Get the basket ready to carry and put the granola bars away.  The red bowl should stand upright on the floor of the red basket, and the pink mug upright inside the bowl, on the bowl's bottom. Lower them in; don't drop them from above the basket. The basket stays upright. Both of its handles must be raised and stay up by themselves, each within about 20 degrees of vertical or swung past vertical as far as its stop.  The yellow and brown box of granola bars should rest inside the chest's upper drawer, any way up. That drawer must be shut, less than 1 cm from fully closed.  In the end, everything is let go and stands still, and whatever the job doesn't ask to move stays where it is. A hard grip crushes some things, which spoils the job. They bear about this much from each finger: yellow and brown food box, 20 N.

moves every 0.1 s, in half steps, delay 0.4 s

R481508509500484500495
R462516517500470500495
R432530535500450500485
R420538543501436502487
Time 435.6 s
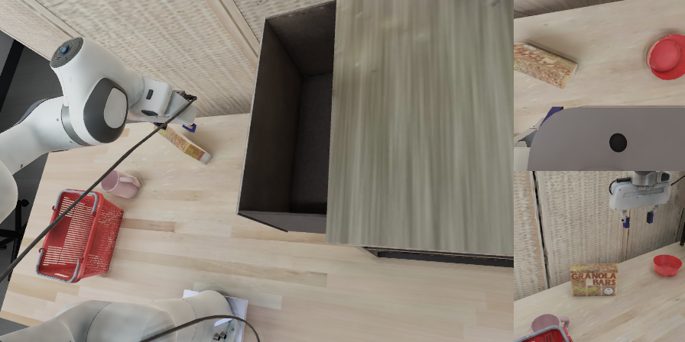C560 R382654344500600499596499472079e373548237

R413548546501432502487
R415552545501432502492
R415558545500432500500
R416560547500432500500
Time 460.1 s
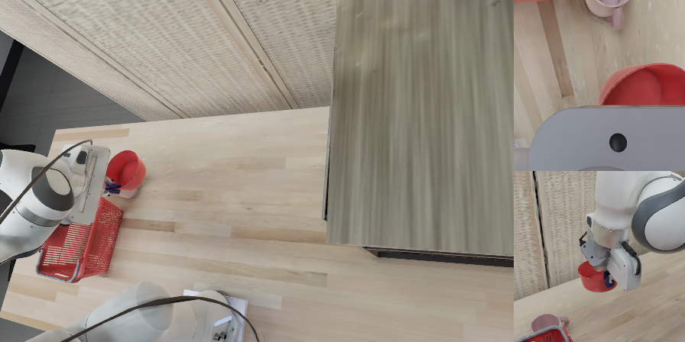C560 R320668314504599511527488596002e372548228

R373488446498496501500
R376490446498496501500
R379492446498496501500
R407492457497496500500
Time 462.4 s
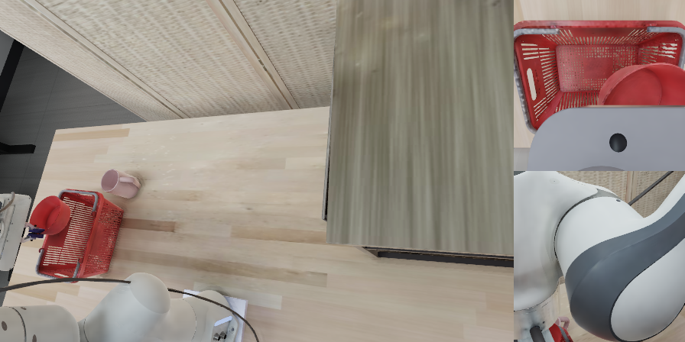C560 R261665288502600507519493598002e351551243

R497588500
R497588500
R496588501
R495572504
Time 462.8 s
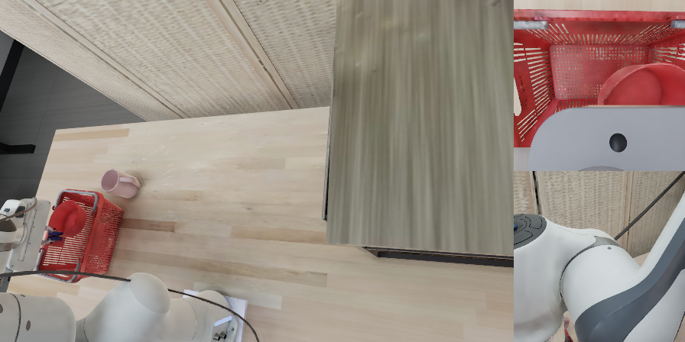C560 R261681288502600507519493598002e345554249

R494558502
R496538501
R497532500
R498530501
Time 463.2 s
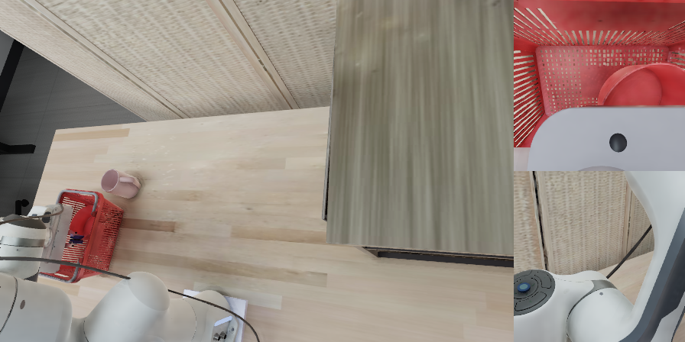C560 R261701288502600507519493598002e336562259

R497530503
R499522498
R499518498
R501510502498500501526
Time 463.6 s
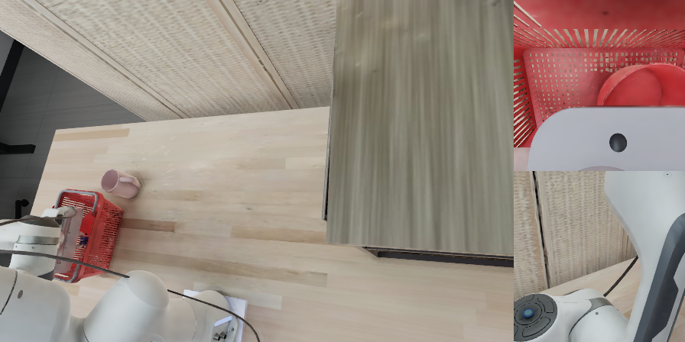C560 R261707288502600507519492598002e331566262

R501508502498500501525
R498506501498500501516
hold
hold
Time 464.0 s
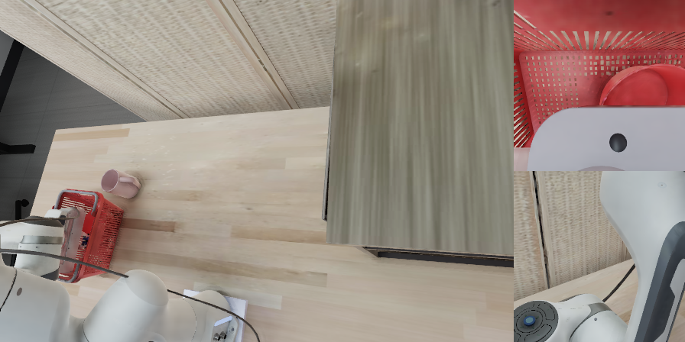C560 R261709288502600508519492598008e329567263

hold
hold
hold
hold
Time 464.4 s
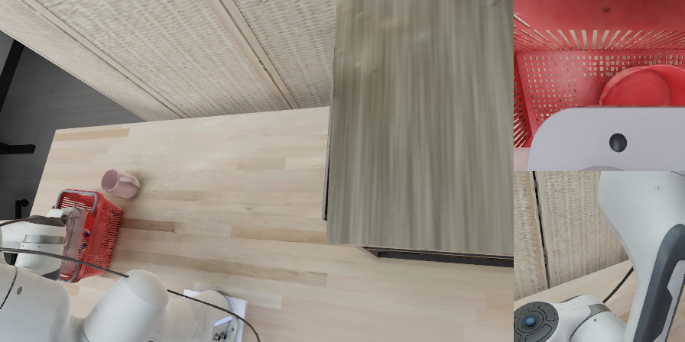C560 R261710288502600507519493598026e329568264

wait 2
R500474500
R502450499
R503404500
R506380498
R505368496
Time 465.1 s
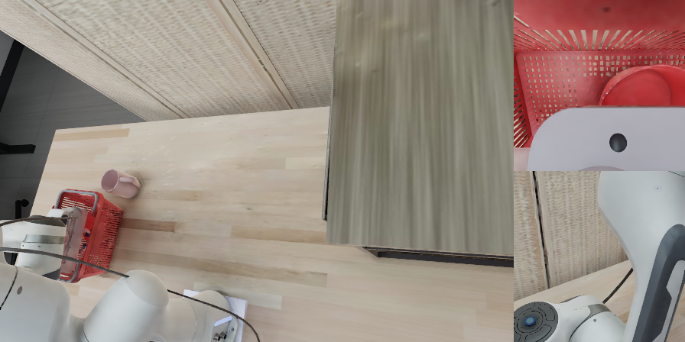C560 R260710288501600507519493598026e330567263

R506370495
R511396509500506500500
R515416527500512500500
R519454547498534501505
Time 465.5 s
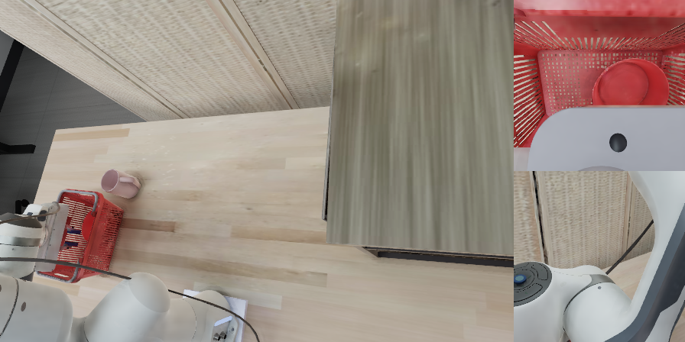C560 R260690289501600507519493598026e340559256

R519476555497556503505
R525494566498564501505
R525500571498564501500
R525502574498564501505
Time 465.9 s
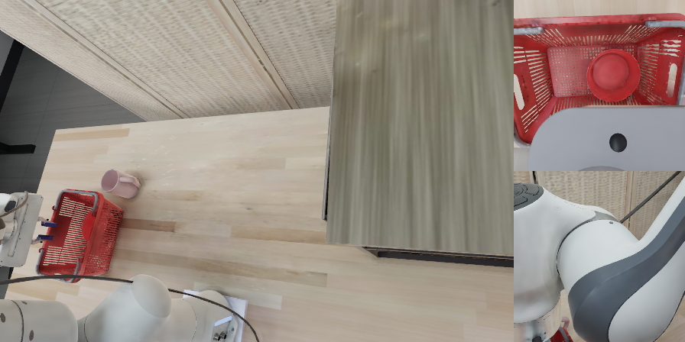C560 R262670292501600507527493596027e350552245

R525502574497564503500
R525500574497564503505
R526498576498564501500
R523504570498564501505
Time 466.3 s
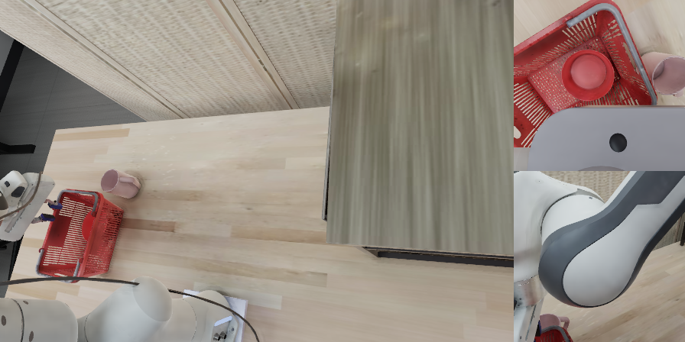C560 R267668306502600504568495573031e351552248

R521510564498564501500
R517526556500560503505
R515536551500556503500
R510562536500540500500
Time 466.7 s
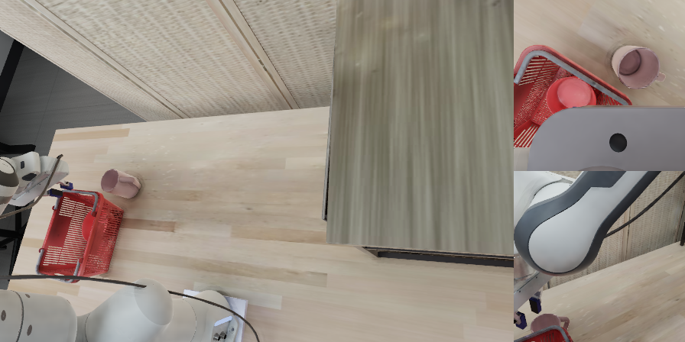C560 R273668323502600501596498527035e350555255

R508578527500526500500
R502566514503514500500
R500546506503508500500
R499512498
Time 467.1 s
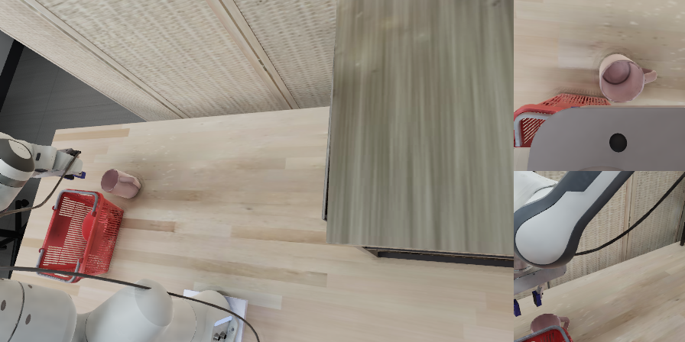C560 R276674333500600499600500491039e348558262

hold
hold
hold
hold
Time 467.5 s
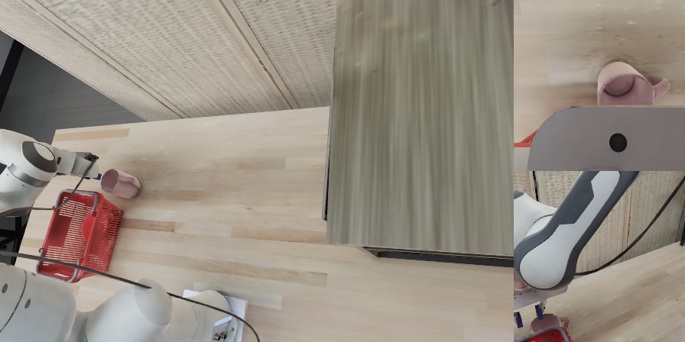C560 R277686335500600499598500481039e344562268

hold
hold
hold
hold
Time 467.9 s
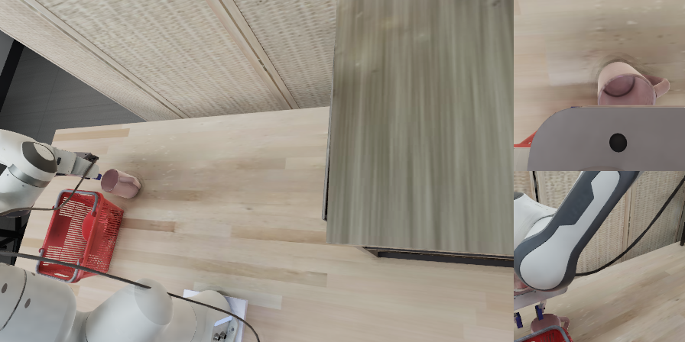C560 R277687335501600500598499481039e344562268

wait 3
R500520500500500500496
R500540500
R500554500500500500493
R500550503500500500494
R498532504500500500493
R497526503500500500495
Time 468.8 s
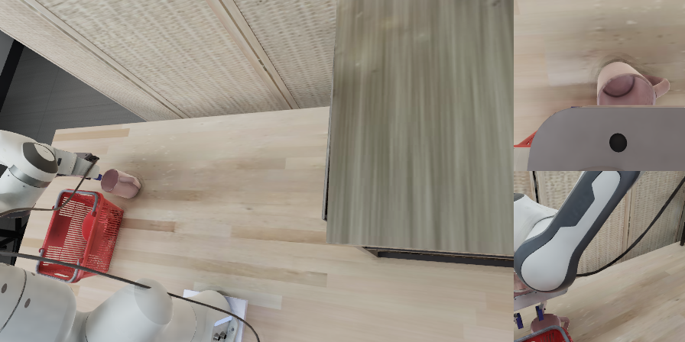C560 R277688335501600500598499481038e343563269

R497514503500500500469
R497506503500500500470
R497500503500500500484
hold
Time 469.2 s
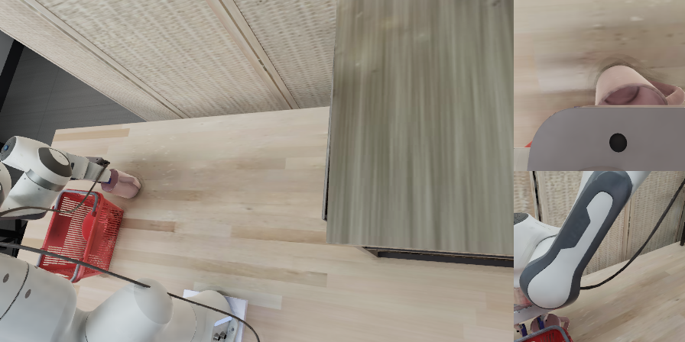C560 R277697335501600500598499481031e341566273

hold
hold
hold
hold
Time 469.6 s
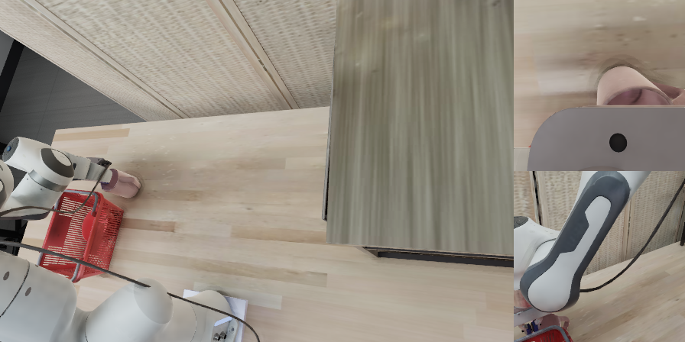C560 R277698335501600500598499481005e340567273

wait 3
R502470509
R503440516
R506392516500490500496
R506370510498480501496
R504362505498470501496
R503366503497462500496
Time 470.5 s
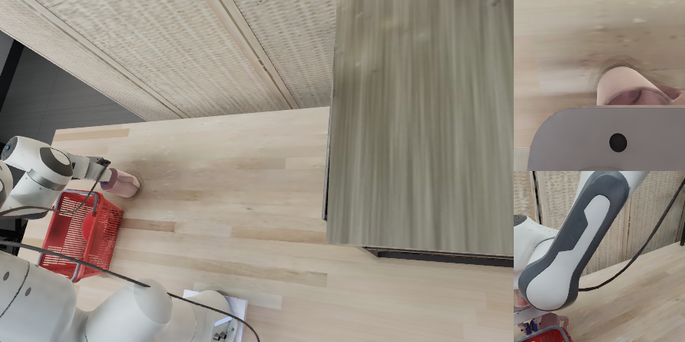C560 R277694337501600501598499480005e342565271

R495390485497460500496
R491412471497462500496
R483452444498450501496
R477478427498436501496
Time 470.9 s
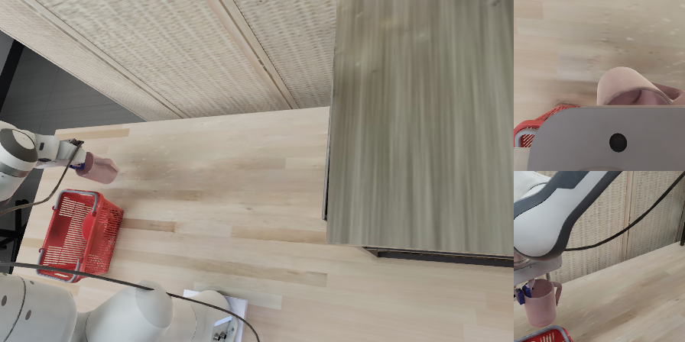C560 R278669339501600501600499498005e349558263

R471502409498432501496
R470506404501434502496
R468508403500434503496
R470506402500434503496
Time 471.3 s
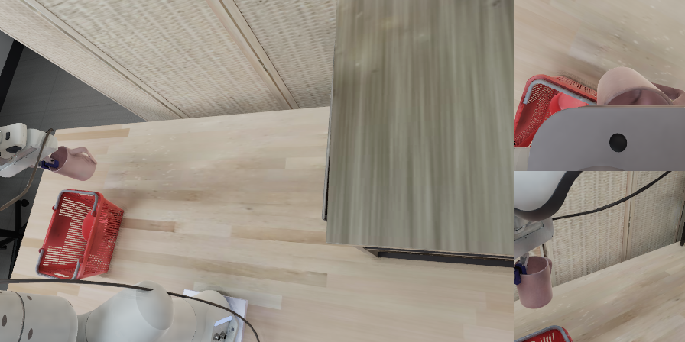C560 R274653329501600500592499539005e353553253

R470508407498436501496
R471508409500436500496
R477506425498448501496
R483504441500460503496
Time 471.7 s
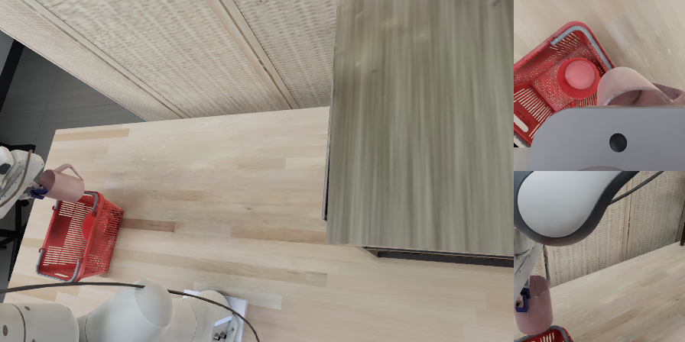C560 R268654312501600500566499575005e354551246

R492502467500474503496
R494502478500486500496
R498500491
hold
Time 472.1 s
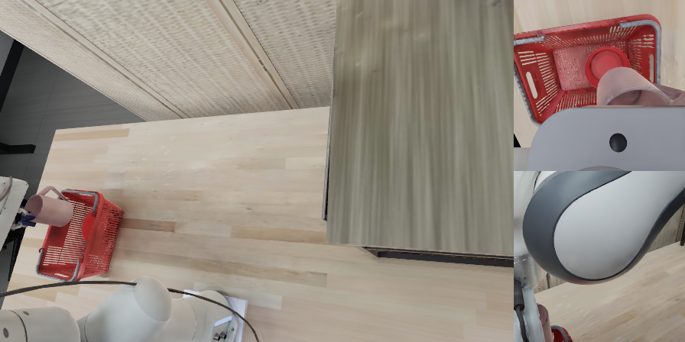C560 R262656293501600500526500597005e355550240

hold
hold
hold
R501532502
